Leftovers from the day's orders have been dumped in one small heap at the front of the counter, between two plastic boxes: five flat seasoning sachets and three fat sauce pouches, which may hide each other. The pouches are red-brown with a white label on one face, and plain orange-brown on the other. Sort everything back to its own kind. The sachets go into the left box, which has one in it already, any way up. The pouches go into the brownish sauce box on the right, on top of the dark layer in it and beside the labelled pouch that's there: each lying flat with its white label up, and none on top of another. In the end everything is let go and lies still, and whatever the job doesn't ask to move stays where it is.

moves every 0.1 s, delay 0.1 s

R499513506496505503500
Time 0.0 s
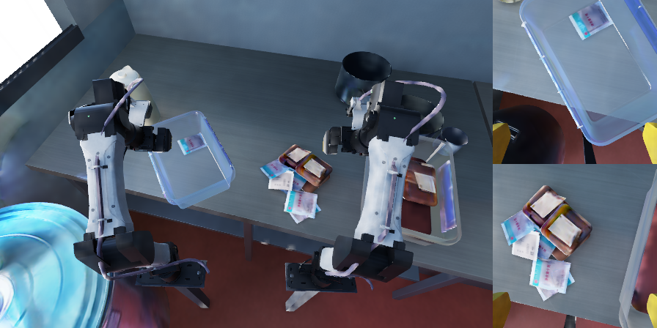C556 R567645363501588548600501495094 L429646368500587549600501497094

R497526512493509505500
R496538517490513507500
R496542521489516508500
R497539522490518507500
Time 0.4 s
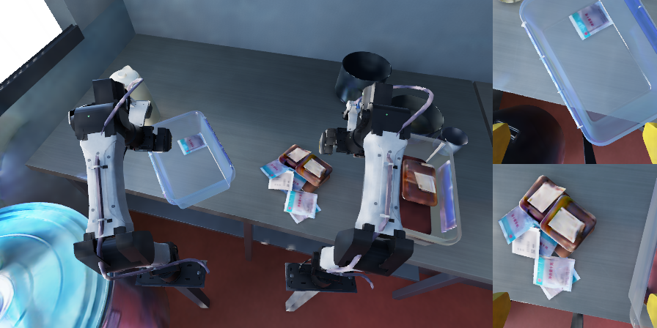C556 R566654366500592540599505489094 L429646368500587549600501497094

R497537523491519506500
R497537522491520506500
R497539521490520505500
R497539520490520505500
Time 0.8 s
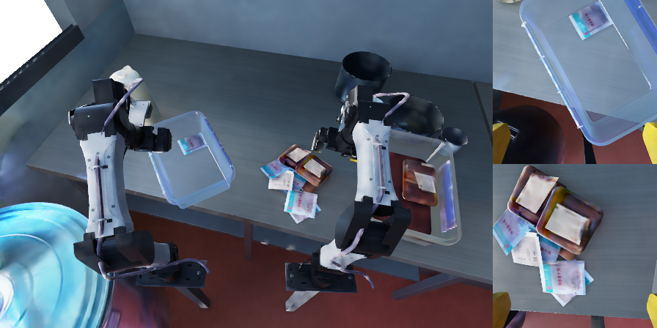C556 R565666372499596528595509472094 L429646368500587549600501497094

R496540519490520504500
R496540519490520503500
R496540518489521503500
R496538517489520502500
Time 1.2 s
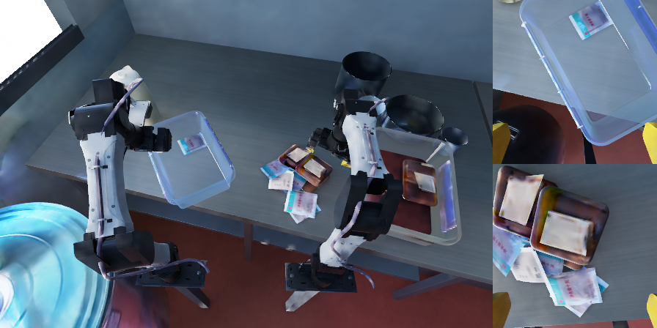C556 R563679378499599517588509454094 L429646368500587549600501497094

R497533515491518501500
R497524513493515500500
R498511510497510500500
R499508509498509499500
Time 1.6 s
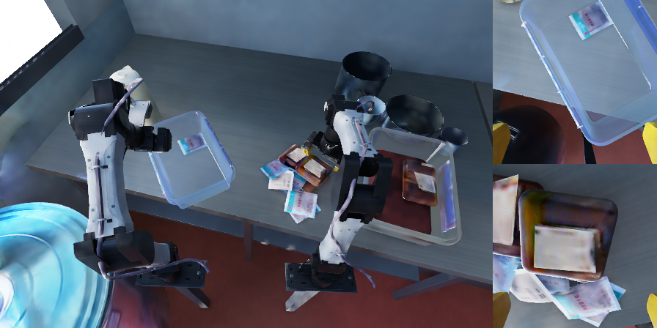C556 R562690382499600506580504440094 L429646368500587549600501497094

R499508507497507499500
R498510507496507499500
R498511506496506499500
R498510504496505499500
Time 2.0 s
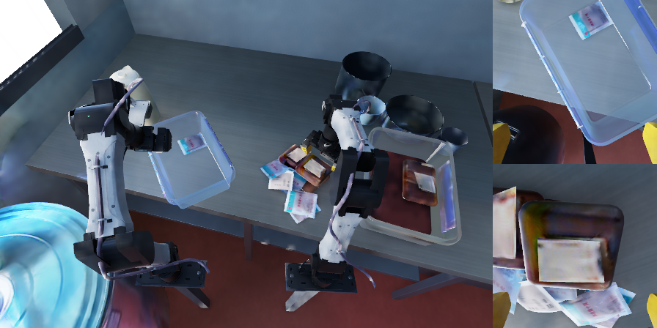C556 R562693385499600504575503434094 L429646368500587549600501497094

R499508503496505499500
R499507504496505499500
R499508504496504499500
R498506501497503499500
